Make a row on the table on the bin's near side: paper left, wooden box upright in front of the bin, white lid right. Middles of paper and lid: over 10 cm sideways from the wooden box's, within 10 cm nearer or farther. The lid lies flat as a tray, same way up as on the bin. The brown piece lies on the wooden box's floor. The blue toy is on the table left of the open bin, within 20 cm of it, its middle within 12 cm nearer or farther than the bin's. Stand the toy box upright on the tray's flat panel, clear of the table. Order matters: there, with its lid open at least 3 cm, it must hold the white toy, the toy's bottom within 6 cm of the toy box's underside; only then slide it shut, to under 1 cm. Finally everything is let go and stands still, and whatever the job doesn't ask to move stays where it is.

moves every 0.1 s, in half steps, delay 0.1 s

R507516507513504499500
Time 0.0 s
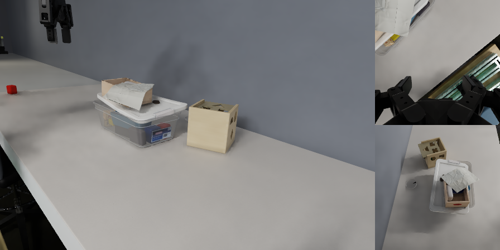C519 R414510423500600501507501400085

R516530512525508497500
R532564525555516495487
R542586534573520494487
R553608543593524493479
R556610545598526491490
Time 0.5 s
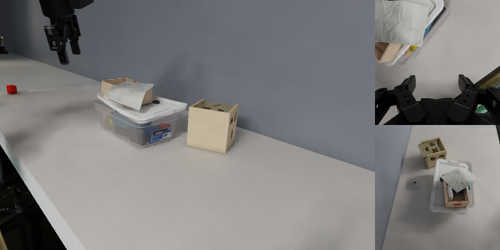C519 R421524429506591542497542409071

R554608542595526492483
R552600538588526492492
R537574528564518493489
R526554519545514496500
R512524508520506498500
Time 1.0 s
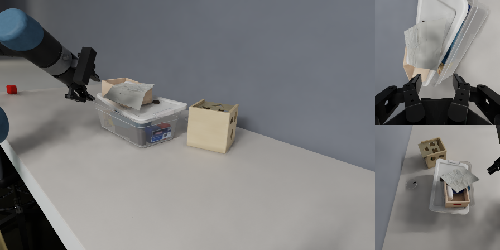C519 R432542437522550584489586451050

R505516503511502502500
R500504500
R498506499
hold
hold
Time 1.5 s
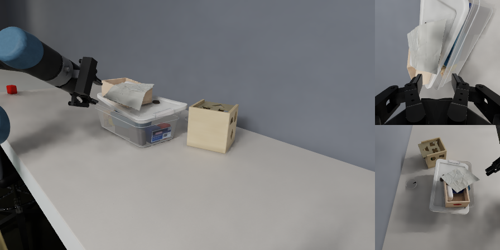C519 R432544437522547586489588455050

hold
hold
R505508515
R512516529499498502500
R515528550
R515534559
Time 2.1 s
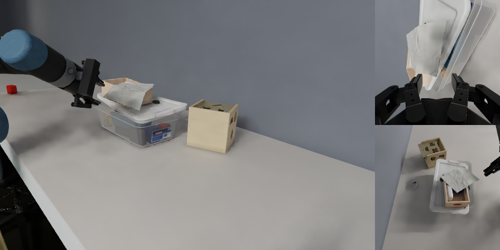C519 R434546441521547586489588454050

R509532556
R508526543
R503514521500500500460
R499508509500500500460
R496502502500500500460
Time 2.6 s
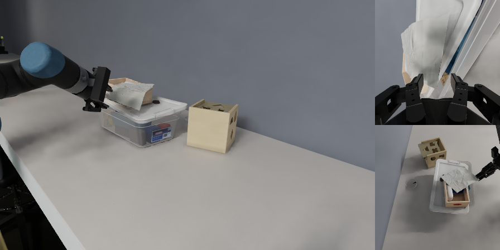C519 R436551449521547586489588454032

R496502502500500500468
R497502501500500500484
R497500501500500500494
hold
hold
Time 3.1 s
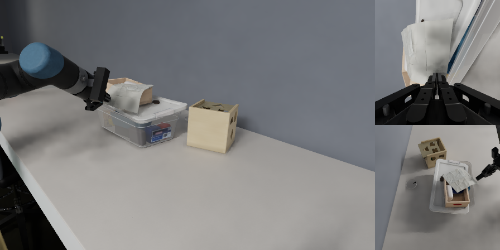C519 R436551449521547586488588454002

hold
hold
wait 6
R494488487500502500499
R488476474502504501499
R486476474508528505514
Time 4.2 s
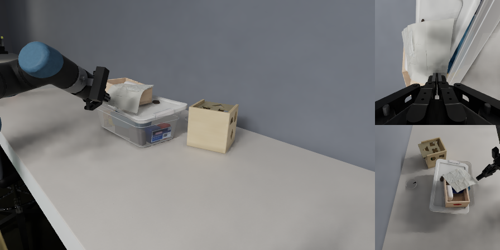C519 R435549447522547585488588455002

R487486487513532506506
R487496499517548511506
R489492498515536507494
R486498500519548512508
R487494501518542509508
